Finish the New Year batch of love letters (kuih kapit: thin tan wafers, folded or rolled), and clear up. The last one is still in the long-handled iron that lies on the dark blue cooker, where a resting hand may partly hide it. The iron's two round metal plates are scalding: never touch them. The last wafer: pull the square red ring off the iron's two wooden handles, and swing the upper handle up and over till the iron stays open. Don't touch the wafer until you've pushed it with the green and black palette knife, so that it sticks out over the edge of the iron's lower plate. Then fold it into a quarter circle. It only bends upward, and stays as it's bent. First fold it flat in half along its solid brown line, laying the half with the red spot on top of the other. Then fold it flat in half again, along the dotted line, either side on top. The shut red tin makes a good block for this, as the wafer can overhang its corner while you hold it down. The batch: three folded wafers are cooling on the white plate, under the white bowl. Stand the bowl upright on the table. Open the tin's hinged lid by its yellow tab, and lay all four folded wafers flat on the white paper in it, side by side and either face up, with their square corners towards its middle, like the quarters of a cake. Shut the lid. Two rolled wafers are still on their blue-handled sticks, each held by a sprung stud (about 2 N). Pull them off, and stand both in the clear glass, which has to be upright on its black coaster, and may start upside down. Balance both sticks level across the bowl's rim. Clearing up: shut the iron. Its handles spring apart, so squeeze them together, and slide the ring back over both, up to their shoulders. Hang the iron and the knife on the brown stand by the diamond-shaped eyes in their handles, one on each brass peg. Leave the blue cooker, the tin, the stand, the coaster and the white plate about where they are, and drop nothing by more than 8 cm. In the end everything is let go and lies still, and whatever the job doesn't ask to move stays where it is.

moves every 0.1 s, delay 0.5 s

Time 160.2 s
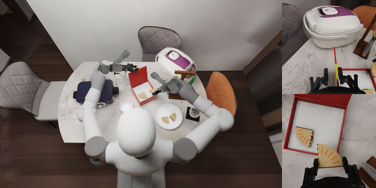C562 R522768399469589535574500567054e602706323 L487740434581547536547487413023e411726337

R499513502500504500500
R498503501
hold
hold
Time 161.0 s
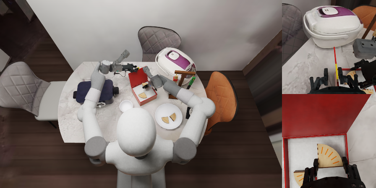C562 R507777416477588541588500548054e583709338 L487740434581547536547487413023e411726337

R500517498
R500513499
R499510499
R499505500500500500514
R499502500500500500505
hold
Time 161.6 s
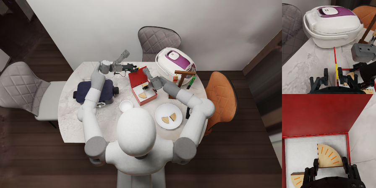C562 R507782416477588542588500548054e583711338 L487740434581547536547487413023e411726337

hold
hold
hold
hold
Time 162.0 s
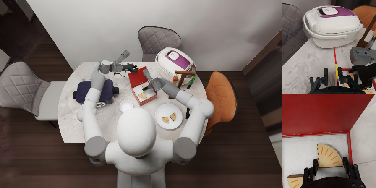C562 R507785415477588542588500548059e583712338 L487740434581547536547487413023e411726337

R500485500
R500471500
R502467497502490502500
R506473491503481503500
R520488475502476504500
R527496461502473505500
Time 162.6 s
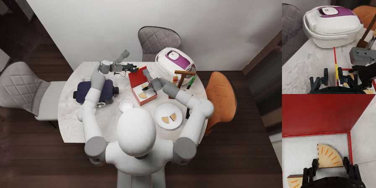C562 R507784415478588541588500548059e583712338 L487740434581547536547487413023e411726337

R535507452502475504500
R535510450502478504500
R536513449501480503500
R536513449501482503500
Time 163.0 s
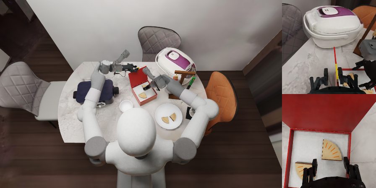C562 R508774410464586537574502568059e592708332 L487740434581547536547487413023e411726337

R535513450501483503505
R534514450501482503505
R534514450501482503505e519506457
R534514450501483503500e516507457
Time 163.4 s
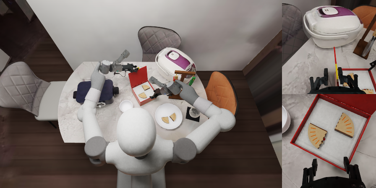C562 R521778390449583524546503589059e607705316 L487740434581547536547487413023e411726337

R532513452501484503500
R530512454501483503500
R524509464501486503500
R519507474500490502500
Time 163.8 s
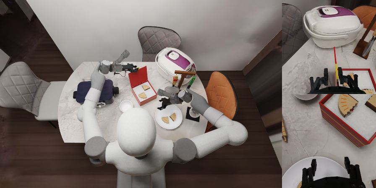C562 R533783371441580512523502597063e616705301 L487740434581547536547487413023e411726337

R510504487500495501500
R504501496
hold
hold
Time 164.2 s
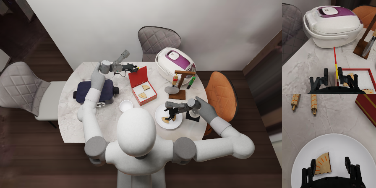C562 R545788352437577498497500600065e620706287 L487740434581547536547487413023e411726337

hold
hold
hold
hold
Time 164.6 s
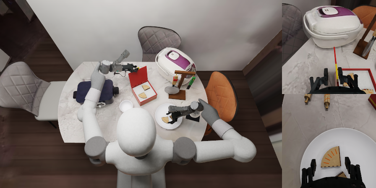C562 R548789347436576494490500600065e621706284 L487740434581547536547487413023e411726337

R499509501
R499517501
R500522499
R501521499
R501517499
R500512500
R500507500500500500484
R500503500500500500484
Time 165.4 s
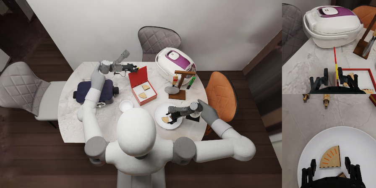C562 R548793347436576494490499600065e620707285 L487740434581547536547487413023e411726337

R500501500500500499489
R500501500500500499495
R500501500500500500495
R501501500500500500495
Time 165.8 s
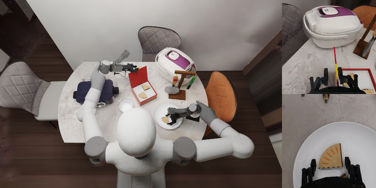C562 R548799347436576494490500600062e620708288 L487740434581547536547487413023e411726337

R501501500500501500505
hold
hold
hold
